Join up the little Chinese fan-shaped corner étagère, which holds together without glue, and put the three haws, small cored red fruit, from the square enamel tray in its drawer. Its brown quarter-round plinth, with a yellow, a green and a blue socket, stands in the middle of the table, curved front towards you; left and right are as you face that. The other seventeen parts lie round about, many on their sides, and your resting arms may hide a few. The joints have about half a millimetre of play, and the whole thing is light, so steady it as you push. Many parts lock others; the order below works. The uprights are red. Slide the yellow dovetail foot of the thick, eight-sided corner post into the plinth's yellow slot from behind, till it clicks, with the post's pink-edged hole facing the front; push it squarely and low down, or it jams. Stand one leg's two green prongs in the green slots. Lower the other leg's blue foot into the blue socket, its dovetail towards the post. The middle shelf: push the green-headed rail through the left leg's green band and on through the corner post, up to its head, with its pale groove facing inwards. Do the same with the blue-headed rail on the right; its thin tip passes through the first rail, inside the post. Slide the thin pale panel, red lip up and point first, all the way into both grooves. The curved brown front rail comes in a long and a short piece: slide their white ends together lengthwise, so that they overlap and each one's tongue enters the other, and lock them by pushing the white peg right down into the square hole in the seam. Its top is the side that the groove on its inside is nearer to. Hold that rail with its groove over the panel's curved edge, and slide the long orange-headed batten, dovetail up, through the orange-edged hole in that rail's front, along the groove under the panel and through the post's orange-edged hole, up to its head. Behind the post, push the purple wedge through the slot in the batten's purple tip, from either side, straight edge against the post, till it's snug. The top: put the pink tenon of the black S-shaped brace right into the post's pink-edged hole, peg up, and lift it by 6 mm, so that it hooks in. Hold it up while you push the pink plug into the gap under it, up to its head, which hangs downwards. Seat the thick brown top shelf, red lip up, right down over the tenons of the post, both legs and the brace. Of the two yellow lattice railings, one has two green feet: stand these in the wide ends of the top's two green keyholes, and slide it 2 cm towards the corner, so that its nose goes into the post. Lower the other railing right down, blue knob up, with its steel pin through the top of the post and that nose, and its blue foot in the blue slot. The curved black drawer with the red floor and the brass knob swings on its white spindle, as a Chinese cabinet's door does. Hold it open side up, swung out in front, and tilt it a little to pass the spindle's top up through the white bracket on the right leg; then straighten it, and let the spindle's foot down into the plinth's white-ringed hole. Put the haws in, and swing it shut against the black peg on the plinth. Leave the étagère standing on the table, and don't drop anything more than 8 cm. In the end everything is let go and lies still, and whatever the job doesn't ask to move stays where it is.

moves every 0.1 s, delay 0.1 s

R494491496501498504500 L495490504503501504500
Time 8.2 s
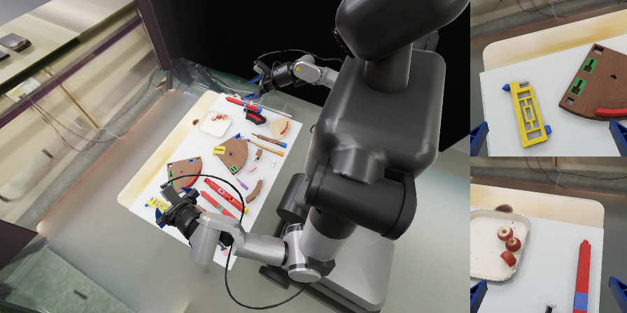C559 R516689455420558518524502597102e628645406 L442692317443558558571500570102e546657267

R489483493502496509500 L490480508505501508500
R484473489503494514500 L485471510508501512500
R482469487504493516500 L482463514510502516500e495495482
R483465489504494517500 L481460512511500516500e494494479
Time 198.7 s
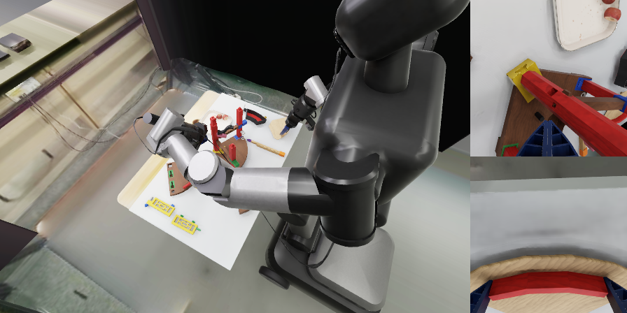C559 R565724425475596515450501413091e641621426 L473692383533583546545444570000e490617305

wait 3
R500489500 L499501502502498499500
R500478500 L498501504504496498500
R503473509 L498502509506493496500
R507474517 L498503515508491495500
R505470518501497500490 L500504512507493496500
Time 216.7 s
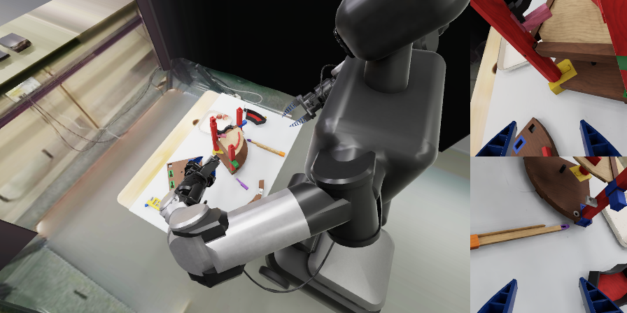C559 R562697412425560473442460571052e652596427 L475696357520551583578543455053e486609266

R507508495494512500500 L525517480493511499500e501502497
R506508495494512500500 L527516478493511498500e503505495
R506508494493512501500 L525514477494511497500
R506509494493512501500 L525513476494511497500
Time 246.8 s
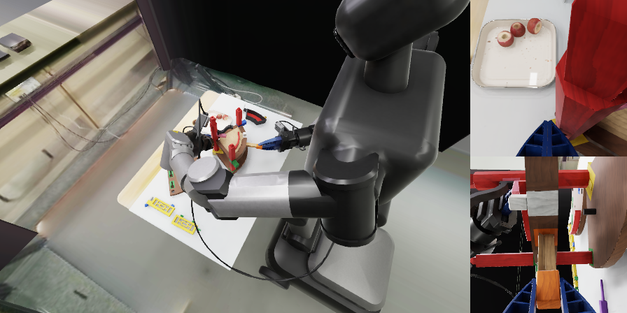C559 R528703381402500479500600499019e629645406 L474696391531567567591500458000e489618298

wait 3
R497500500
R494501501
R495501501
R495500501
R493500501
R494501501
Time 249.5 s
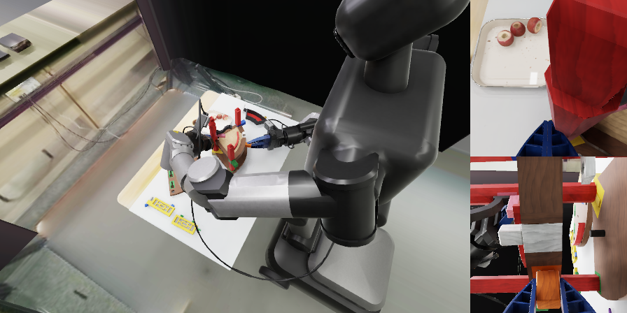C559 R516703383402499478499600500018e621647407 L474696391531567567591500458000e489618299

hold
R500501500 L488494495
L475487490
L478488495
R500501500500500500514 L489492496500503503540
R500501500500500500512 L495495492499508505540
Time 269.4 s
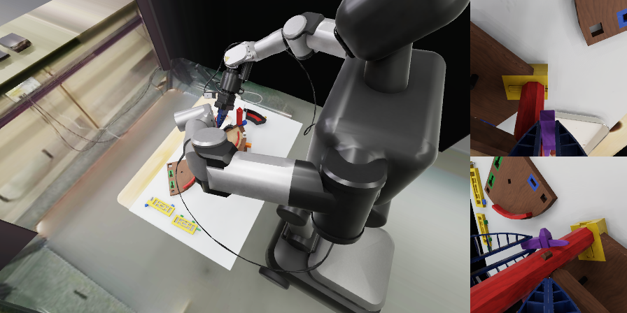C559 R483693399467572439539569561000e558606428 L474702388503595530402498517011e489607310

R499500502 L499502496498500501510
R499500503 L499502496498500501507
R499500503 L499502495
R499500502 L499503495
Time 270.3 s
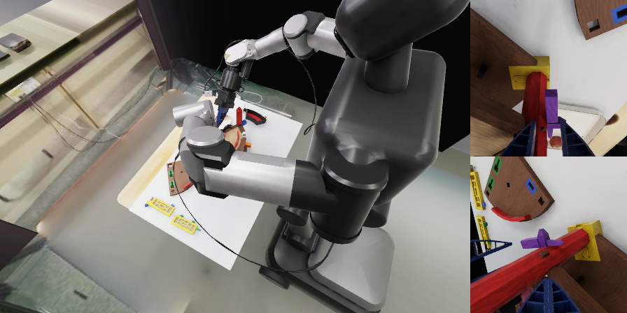C559 R483692401466572440539569561000e559606429 L474696386503595530401498517021e486602307

L495488483497491497513
L487490474497489497507
L483497467497488496500
L484502465497489496500
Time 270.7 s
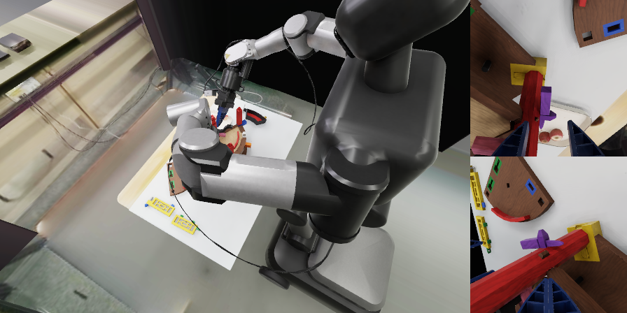C559 R483692401466573440539569562000e558606429 L470691380503596529400502504033e484598302

L485508466497490497500
L485513465497490497500
L484516464496490496500
L485519464496491496500
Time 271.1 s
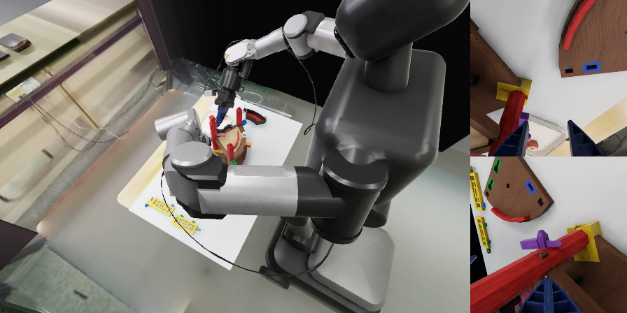C559 R483692401466573440539569562000e558606429 L464692369504596528401507490033e482597293

L485522465496491497500
L485523466497490497500
L488525470497490497500
L490525474496491497500
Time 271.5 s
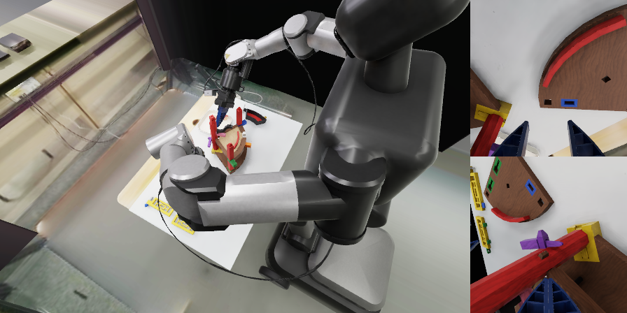C559 R483692401466573440539569562000e558606429 L458700358504596526403510476033e482601288

L493522480497492497500
L496519483497494497500
L498515485497496498500
L500514490498496498500
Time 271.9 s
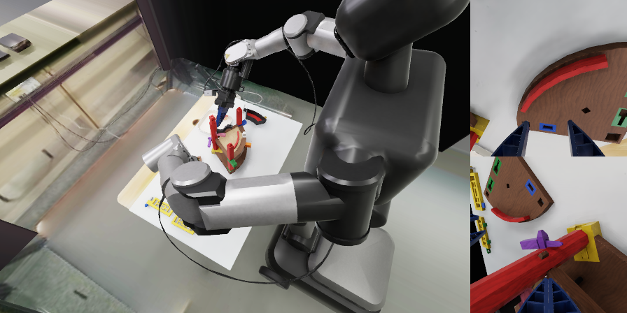C559 R483692401466573440539569562000e558606429 L454706352504597525407513466033e483605287

L501513492498496498500
L502512493498497498500
L502510494498497499500
L502510494498497499500
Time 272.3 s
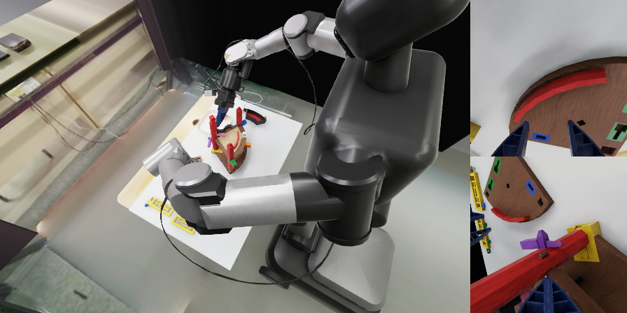C559 R483692401466573440539569562000e558606429 L454710351505597524409514461033e484608288

L502511493497498499500
L502511492497498498500
L502509493498498498500
L502506493497479494500
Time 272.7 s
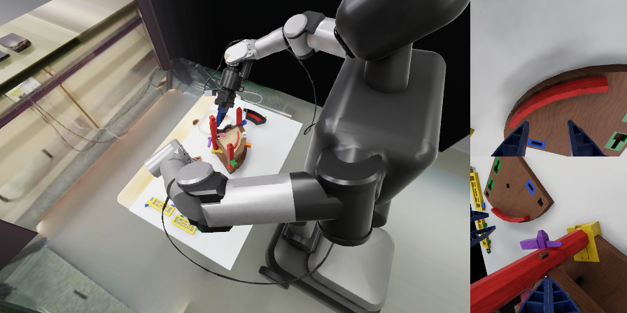C559 R483692401466573440539569562000e558606429 L453713351505597524410515458033e484609290

L502504495496460490500
L502503495496455489500
L502502496496455489500
L502502494496455489500
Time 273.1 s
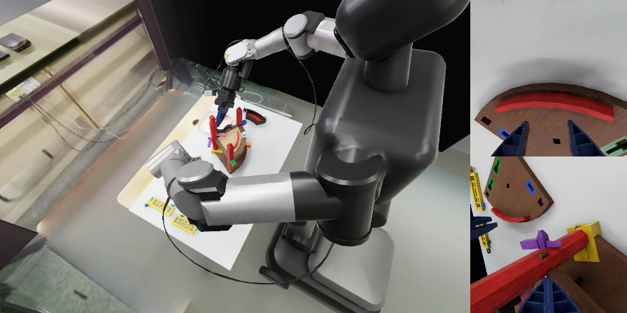C559 R483692401466573440539569562000e558606429 L454713351505597524450523416033e484609290

L500502494496455489500
L500502493495456489500
L500502494495456489500
L501502496496455489500
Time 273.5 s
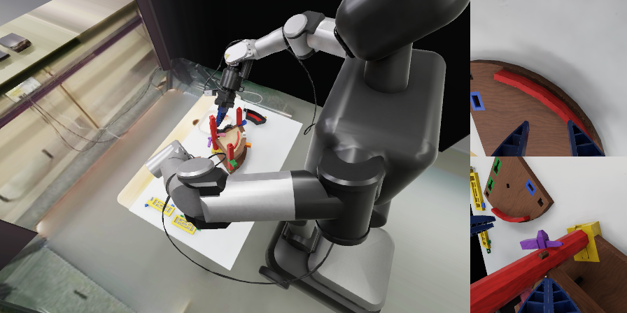C559 R483692401466573440539569562000e558606429 L454713350506597523519522404033e484607291

L501502495496454489500
L501502494496455489500
L501503495496456489500
L501503494496476494500
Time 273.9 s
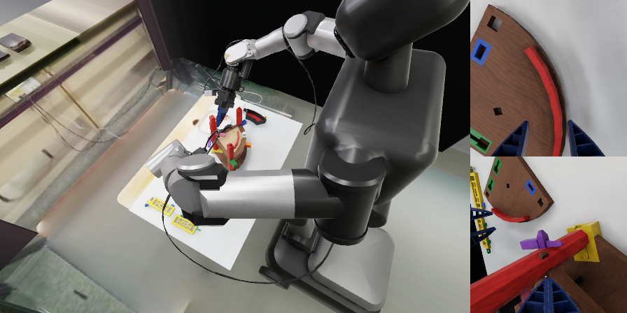C559 R483692401466573440539569562000e558606429 L454713350506597524579510440033e484606292

L501502495497495499500
L501502495e500504497
L501502495e500504496
L502503494
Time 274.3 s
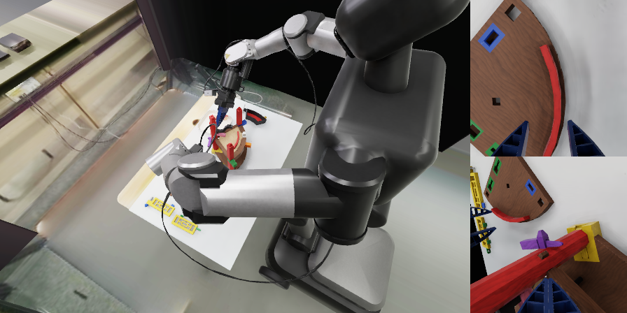C559 R483692401466573440539569562000e558606429 L454713351505597523587508450033e484606293

L501503492
L501503492
L501504493
L502504493
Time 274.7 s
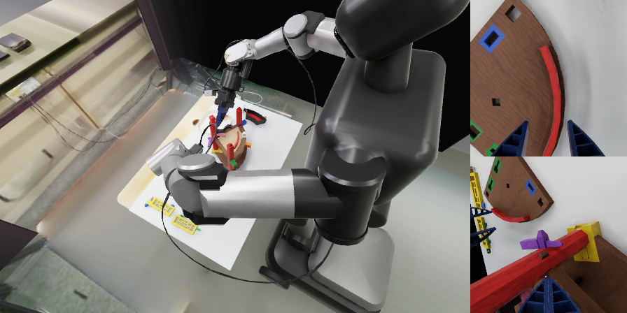C559 R483692401466573440539569562000e558606429 L454713351505597523587508451033e484606293

L502503493
L502503494
L501503493
L501503493
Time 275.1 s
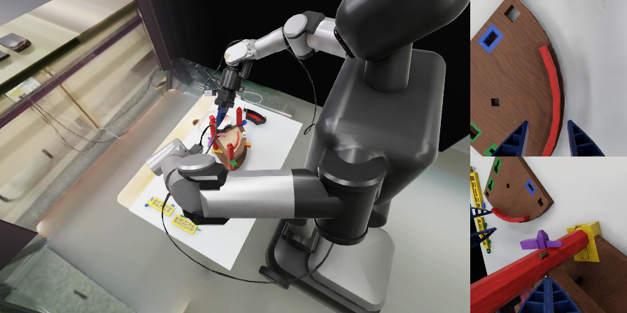C559 R483692401466573440539569562000e558606429 L454713351505597523587507451033e484606293

L502503493
L501503493
L501503493
L501503493
L501503494
L500503493
L500503493
L501503494
L501503494
L502503494
L502503494
L504516493498501499492
L505526493498501498492
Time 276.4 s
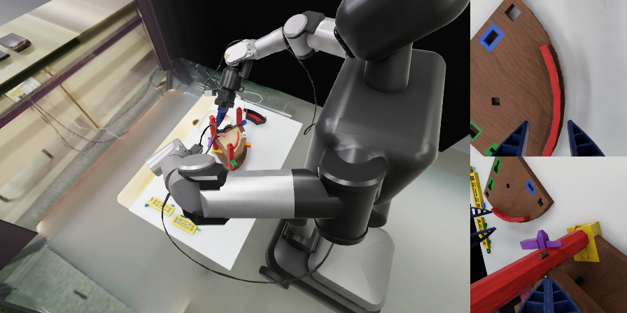C559 R483692401466573440539569562000e558606429 L453714350505597523587508451031e484607293

L507523492498500498500
L505518495
L503518497
L505514497
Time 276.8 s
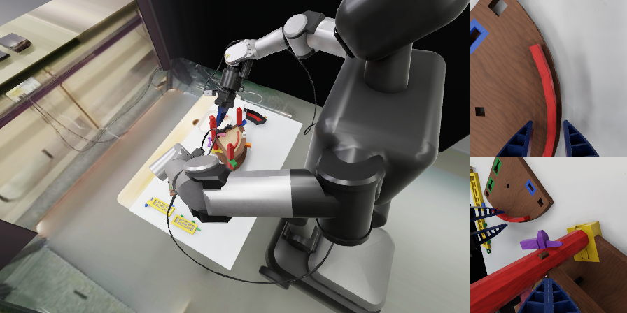C559 R483692401466573440539569562000e558606429 L454721350506597523586507450026e486613296

L503507495498500499475
L502503495498500499475
L503503494498500499488
L503503495499501499494
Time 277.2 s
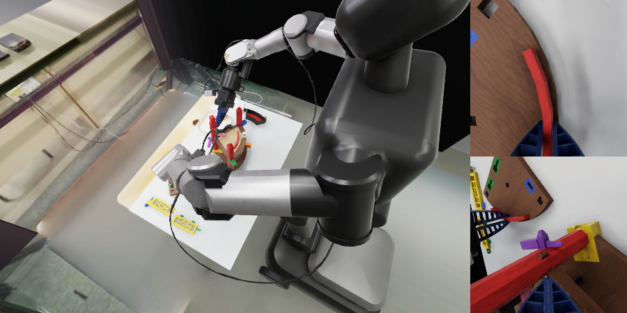C559 R483692401466573440539569562000e558606429 L455723351506597523587506450008e487615297

L503503495499501499494
L502503494498500499494
L502496494
L502490494
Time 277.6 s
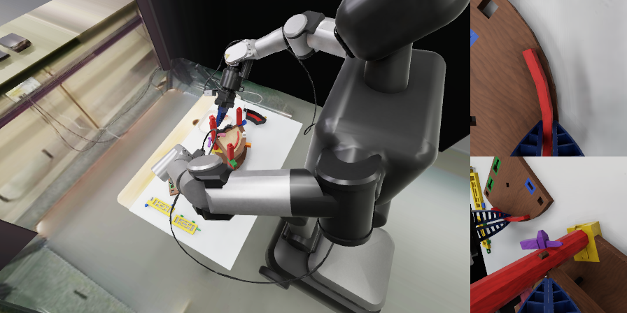C559 R483692401466573440539569562000e558606429 L455723351507597523586506450008e487615297

L500485495
L499484495
L499491495e497494491
L499498495e499501493
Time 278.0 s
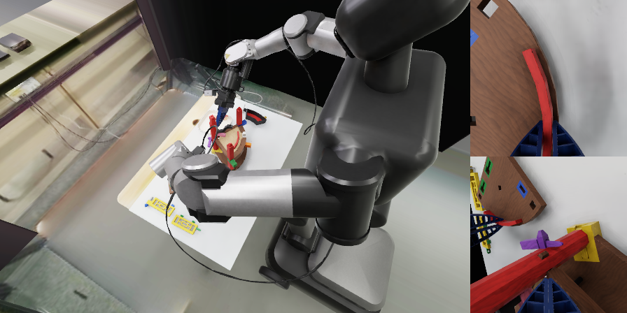C559 R483692401466573440539569562000e558606429 L455717351507597522586506450008e485610295

L502502495
L501502494
L500502494
L500502493
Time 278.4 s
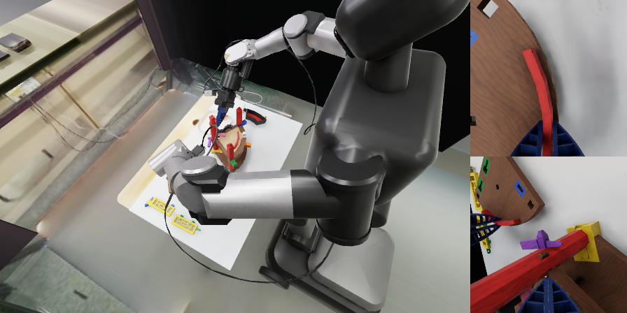C559 R483692401466573440539569562000e558606429 L455717351507597523586506450008e485610294

L501503494
L501503494
L501502494
L502502495
L502502495
L500502494
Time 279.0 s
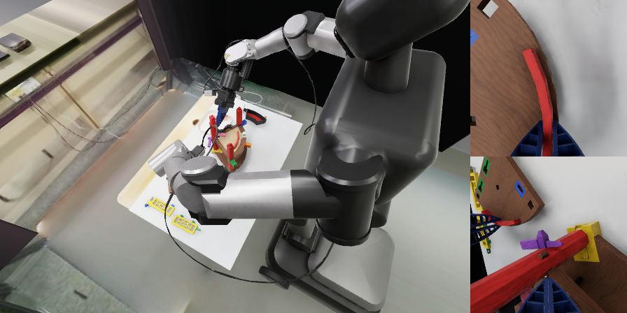C559 R483692401466573440539569562000e559606429 L456717351507597522586505450008e485610293

L500502494
R508499511498501501540 L497491487499499500494
R515497522495501503540 L494479481499498500494
R522494529494502504529 L492470480498498501494
R524491528493503504509 L497468483498498501494
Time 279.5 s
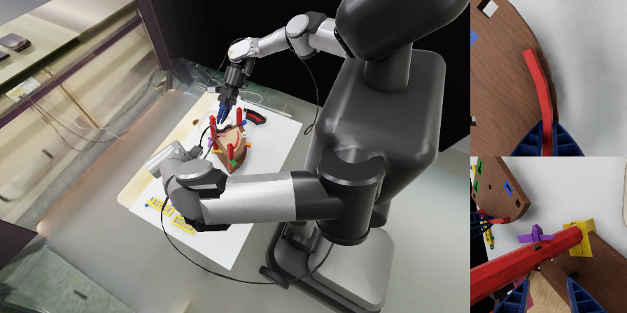C559 R487691406464569437536572559035e562607431 L454711347506597523588505452008e483606289

R526489526493502504500 L499467484499498500494
R516494515496502502500 L499480487
R522486516494502503500 L504473490498498500494
R533475518491502506500 L511458490498497500494
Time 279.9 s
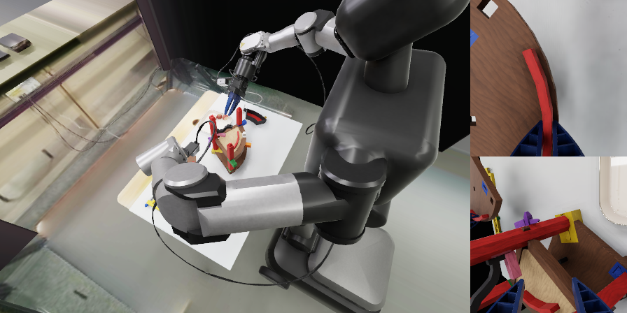C559 R495687415459561433533579552040e571607437 L454699343506597523589505455008e481595281

R543470523490503507500 L513448494499497501494
R543466514489503507500 L518450496499497500494
R540462503488503508500 L524453501499497500494
R539459496487502508500 L524454504498497501494
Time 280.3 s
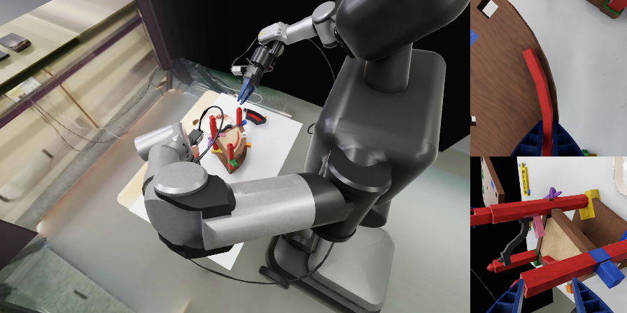C559 R510673421450546427526589538040e587603444 L462680343505597523592505460008e482582274

R528462479485502509500 L528456509498498501494e505478494
R517465466485503510500 L529458512499497501494e505481497
R506480465488502507500 L527466513
R498493475493501503500 L523474511499498501494
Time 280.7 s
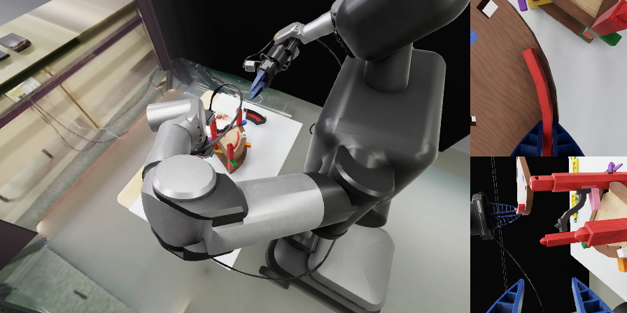C559 R519658413442524422514597520040e602600447 L474662348504597523593505465008e484573273

R493497478495501503500 L522478510
R496497485496500502500 L524480513499499500494
R500499494 L525482514499498500494
L525483514499498501494
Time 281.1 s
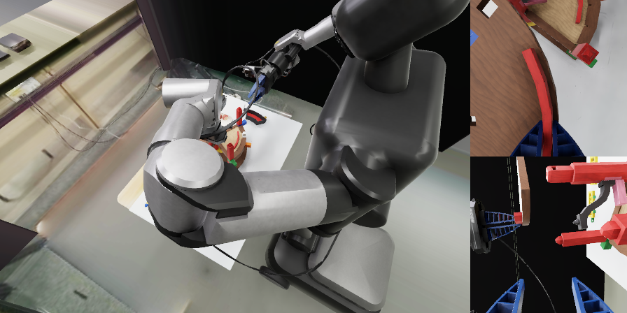C559 R517657406441517421511598514040e603601447 L483653354503597523595504468008e485567276

L525486516499498501494
L525488518499498501494
L526490518499498501494
L525495519499497501494
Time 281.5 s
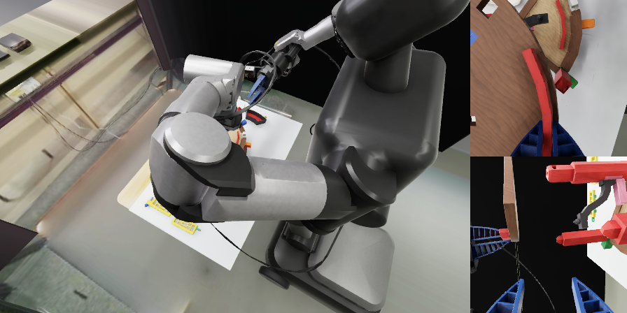C559 R517657406441517421511598513040e603601447 L495647362502597523596504472008e486563284

L525500520498497500494
L524502522
L522508523499498501494
L519514522500497501494e502511530
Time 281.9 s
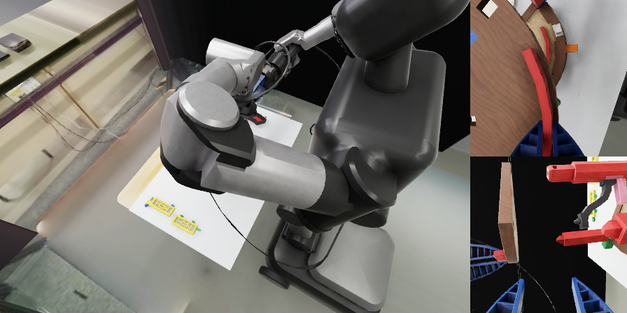C559 R517657406441517421511599513040e603601447 L506647372502597522597504476008e488561296

L515516517499497501494e501515526
L510512511
L505512508
L502513507499498501494
